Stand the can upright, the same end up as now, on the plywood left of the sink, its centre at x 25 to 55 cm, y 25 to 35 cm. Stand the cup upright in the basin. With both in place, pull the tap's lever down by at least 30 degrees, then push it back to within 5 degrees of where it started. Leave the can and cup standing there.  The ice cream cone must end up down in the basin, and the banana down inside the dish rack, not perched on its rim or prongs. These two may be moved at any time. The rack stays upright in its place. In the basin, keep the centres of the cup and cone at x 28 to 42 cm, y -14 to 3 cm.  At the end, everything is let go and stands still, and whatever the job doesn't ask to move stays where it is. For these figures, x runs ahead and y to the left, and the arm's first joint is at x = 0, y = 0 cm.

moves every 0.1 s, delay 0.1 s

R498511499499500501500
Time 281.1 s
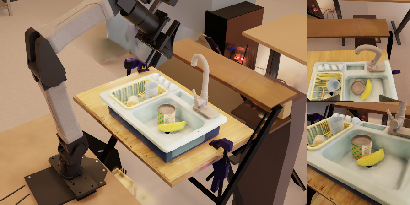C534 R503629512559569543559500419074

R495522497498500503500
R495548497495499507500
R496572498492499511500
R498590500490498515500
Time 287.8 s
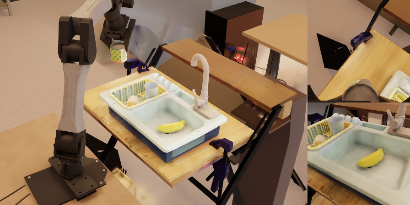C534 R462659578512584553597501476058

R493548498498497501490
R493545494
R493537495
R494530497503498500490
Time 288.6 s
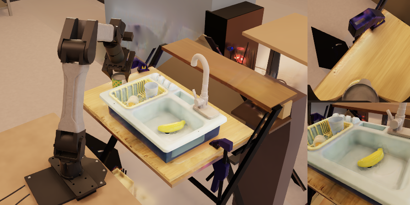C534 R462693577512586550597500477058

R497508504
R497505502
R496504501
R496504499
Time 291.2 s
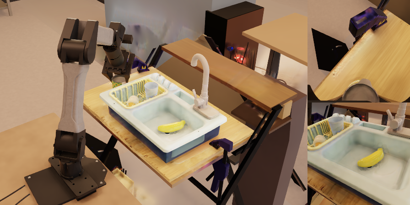C534 R462694578512584552598500478058

R499492501500500501516
R502478500
R507455499503502497500
R509437499506502496500
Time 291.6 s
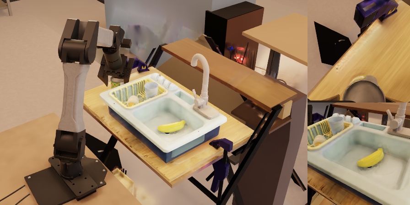C534 R458698573506590544598503480074

R518414495509505495500
R525396488511507495500
R542401475511511495500
R560416464510516495500
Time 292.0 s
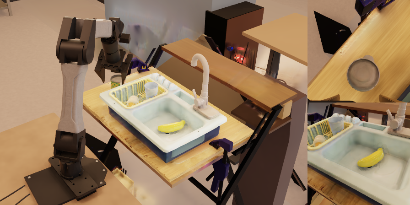C534 R459682566505592539597505478074

R572441451504519495500
R573457447500519496500
R567464451499517495500
R564463456501515494500
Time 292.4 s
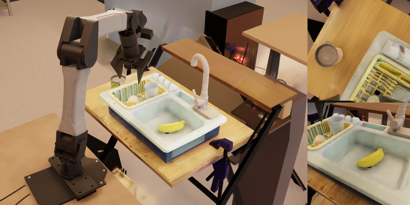C534 R478676547508595529590505457074

R552462468503511492500
R545466474502509491500
R540472477500507488500
R537476479499507486500
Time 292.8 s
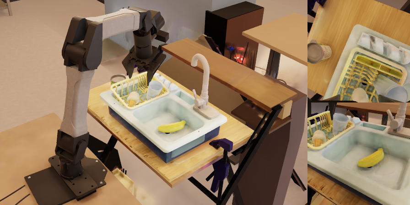C534 R484671543503595533587514452072

R535479481498506486500
R534480481497506485500
R534479481497506485500
R535479481497506485500
R535480481497506485500
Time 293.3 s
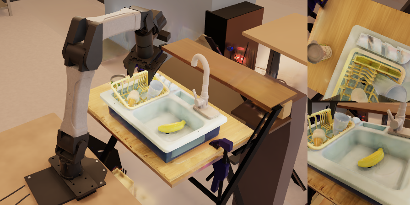C534 R484671542503594533587514452072

R534480481497507485500
R531483483497506486500
R528485484497505487500
R527486485497505487500
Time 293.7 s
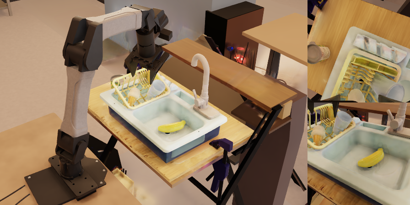C534 R486670542504594533586513451072

R527486485497505487500
R526486485497505487500
R525487487497505487500
R523487489497505487500
R521488491497505487500
R519490493496505487500
R517490495497505487500
R515491497497505488500
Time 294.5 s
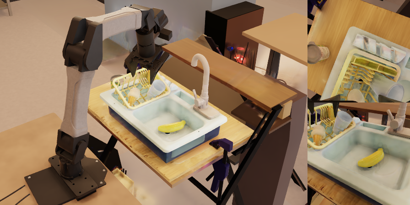C534 R486670541506595532587511451072

R515491497498506489500
R513492499498505490500
R511492501499505490500
R510493502499505491500
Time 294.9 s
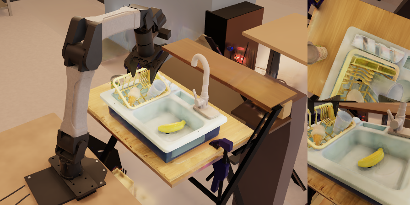C534 R486670542509595531587508451072

R510493502500505492500
R509493500500505493500
R509493500500504493500
R509493499499504493500
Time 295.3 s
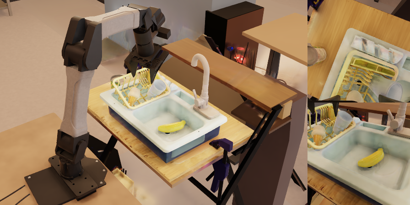C534 R487670542510595531586507450072

R510493499499504493500
R510493499500504493500
R510493499500504494500
R507493499500503495500
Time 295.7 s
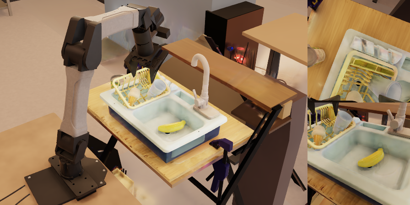C534 R487670543513595530586504449073

R506494498500502496500
R506494498500502496500
R506494498501501497500
R506494498
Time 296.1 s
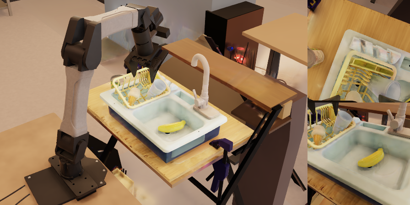C534 R487670543514595529585503448073

R505494498
R505495498
R504496499
R502497499
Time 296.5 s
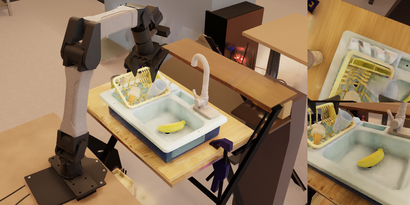C534 R488669542517594529585502447073

R501498500
hold
hold
hold
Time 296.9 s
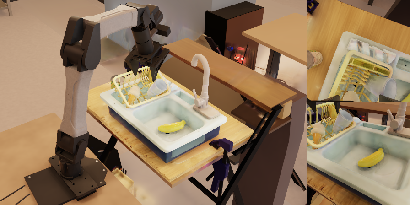C534 R488668542517594530585501447074

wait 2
R498501502
R497502504
R495502506
R493503508
R493504509
R491505510
R489506511
R488507512
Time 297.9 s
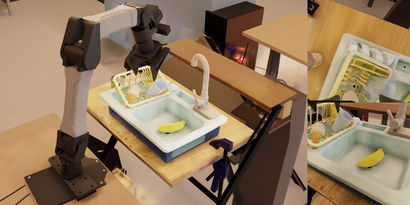C534 R489668543519593530585500447074

R486508513
R484510514499500503500
R484511514499500504500
R484512515499500504500
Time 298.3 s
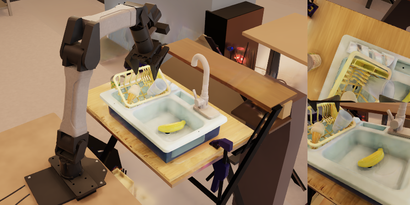C534 R489668544522593530585497447074

R482514516500500505500
R481515516500500506500
R480516515499499507500
R479518515499499508500
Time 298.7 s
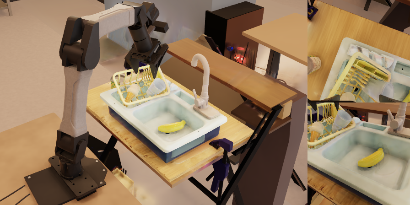C534 R489667545524592530584496446074

R480518514499499508500
R480517514499498508500
R480516512499498508500
R480516512499498508500
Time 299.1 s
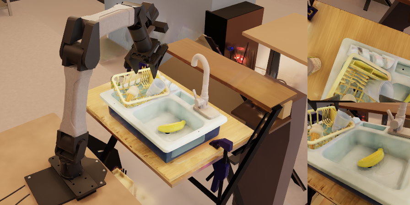C534 R489668546524592530584496445074

R480516512499498508500
R480516512499498508500
R482515511499498508500
R484516507499499508500
R487515504498499507500
